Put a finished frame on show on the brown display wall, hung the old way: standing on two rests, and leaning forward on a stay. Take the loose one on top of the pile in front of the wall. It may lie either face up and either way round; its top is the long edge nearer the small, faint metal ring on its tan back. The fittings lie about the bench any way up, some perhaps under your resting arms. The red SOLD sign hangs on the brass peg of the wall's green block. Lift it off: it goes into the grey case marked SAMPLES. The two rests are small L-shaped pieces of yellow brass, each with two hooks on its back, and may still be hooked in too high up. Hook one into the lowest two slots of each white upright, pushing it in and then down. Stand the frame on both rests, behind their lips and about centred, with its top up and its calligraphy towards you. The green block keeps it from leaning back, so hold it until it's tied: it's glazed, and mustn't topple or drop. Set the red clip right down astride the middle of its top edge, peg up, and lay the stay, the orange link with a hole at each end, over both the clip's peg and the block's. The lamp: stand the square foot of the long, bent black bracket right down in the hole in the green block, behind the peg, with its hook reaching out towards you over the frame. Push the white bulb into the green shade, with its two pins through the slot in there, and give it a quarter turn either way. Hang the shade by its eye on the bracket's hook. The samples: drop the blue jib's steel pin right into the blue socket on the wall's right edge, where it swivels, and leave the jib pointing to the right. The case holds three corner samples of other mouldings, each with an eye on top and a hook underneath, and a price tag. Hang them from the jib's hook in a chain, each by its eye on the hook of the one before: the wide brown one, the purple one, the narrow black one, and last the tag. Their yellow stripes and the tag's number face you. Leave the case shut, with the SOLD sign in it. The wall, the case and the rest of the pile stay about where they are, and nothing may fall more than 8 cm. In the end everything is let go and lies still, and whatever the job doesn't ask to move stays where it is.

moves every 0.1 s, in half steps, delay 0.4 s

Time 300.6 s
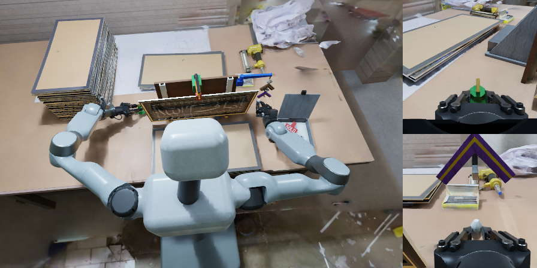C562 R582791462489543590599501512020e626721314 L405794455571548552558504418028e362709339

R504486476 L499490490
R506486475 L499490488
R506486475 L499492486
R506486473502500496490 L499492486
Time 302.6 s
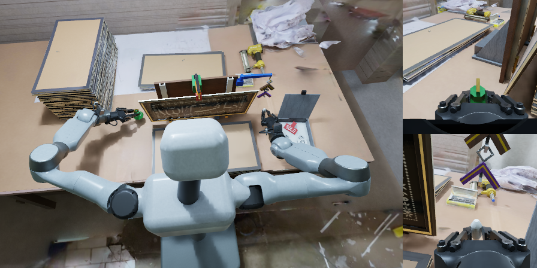C562 R585781439492537592597481516020e625691306 L404785439570548552558504418028e353703322

R500484498509496485490 L500488478
R502484496509496485490 L498486474
R502486494507494485490 L502486474
R502490496505496492490 L503490484
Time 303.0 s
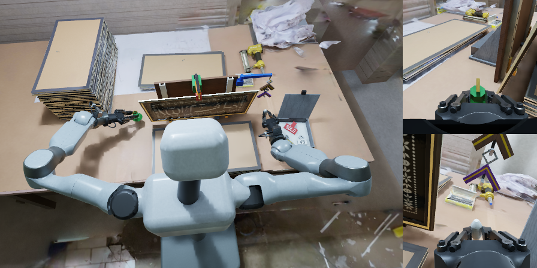C562 R586780437493535594594471518020e625690306 L404783435571548552558504418028e351702316

R502490498505498492490 L501490484
R502486496507496485490 L500488478
R500484496509496483490 L500486472
R502486494509496485490 L502486472
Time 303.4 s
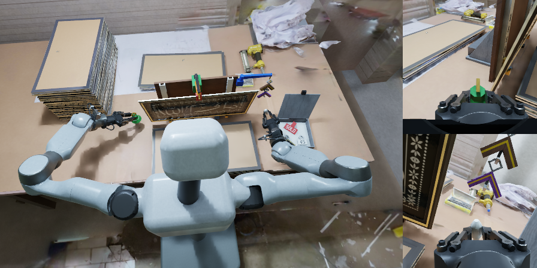C562 R587778436493531595590461519021e625689305 L404780430570548552558504418028e349702310

R500492496505496492490 L503490484
R502492498505496492490 L507490483
R502486498507496485490 L510488477
R504486496509496483490 L512486473498500498490
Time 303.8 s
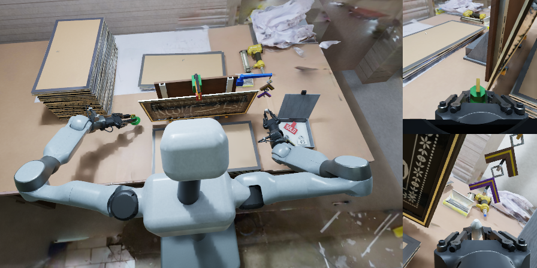C562 R587775435494526596585450519021e625688305 L403778426570548553558505419028e348703305

R502484494509496485490 L514486475
R502486494509496485490 L518488479500500496490
R500486496509494485490 L525488482
R500488496509494485490 L525488484500500496490
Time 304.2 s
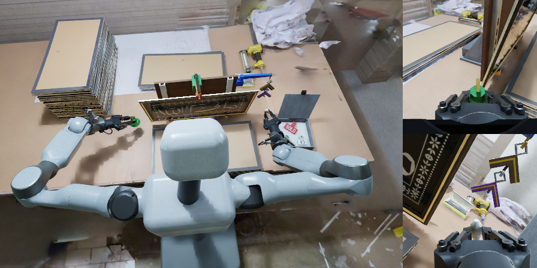C562 R587774434493523597579442519021e625688306 L404777422570548552558504419028e347704300

R504486496509496483490 L525488484500500496490
R502490498505498492490 L515490491
R500490498505496492490 L517490493500500496490
R498486496509494487490 L523490492
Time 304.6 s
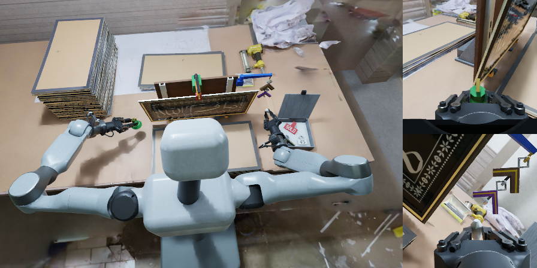C562 R587771432491517598571432519021e624687306 L408775417571547552558501419028e347706295

R502486496509496485490 L527490488500500494490
R500486496509496485490 L529488488500500494490
R500490498505496492490 L515494493
R502490498505496492490 L519492493500500496490
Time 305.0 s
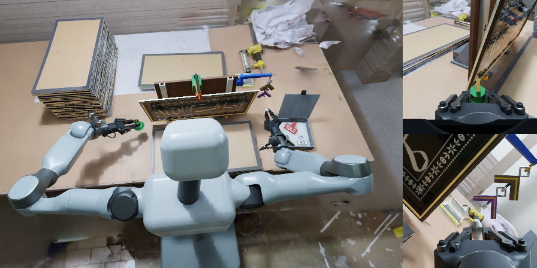C562 R586769431489514599564426517021e624687306 L412774415572546552559499419028e347706293

R498486498509496485490 L524492494
R500486496511496483490 L529492492500502494490
R498486496509494485490 L529490492500502494490
R500492498505496492490 L518496495
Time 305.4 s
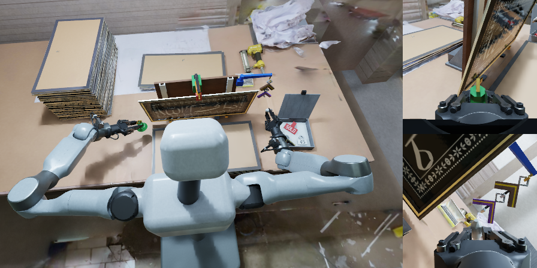C562 R586767430487510599557419515021e624686306 L416773413573544552559497419028e347707291

R498490498507496491490 L520494494500500496490
R496488496509494489490 L524494494500500494490
R496488496509494487490 L529494492500500494490
R496488496511494485490 L532494494498500494490
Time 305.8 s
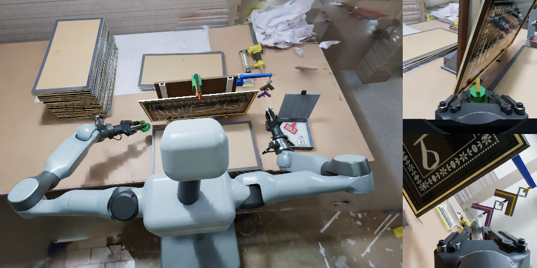C562 R586765429485505599548413512021e624686307 L421772411575542551559495419028e347707291

R496492498507496491490e504510494 L522496494
R496494498506498494490 L520496494
R492486499509494489490 L524494496500500496490
R492484497511492487490 L532492494500500494490
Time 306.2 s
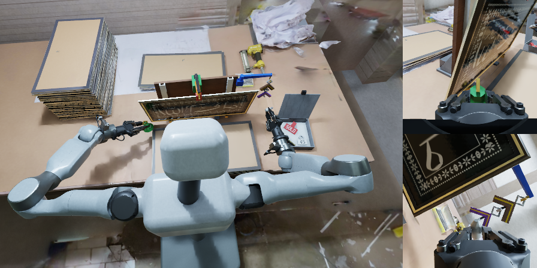C562 R584762428481501598539408508021e624686307 L426771411576540552559492420028e347707291

R496486496511494487490 L532496494500500494490
R498492498507498491490 L522496494
R496492498507496491490 L520498496498502496490
R490490497509494489490 L524496498
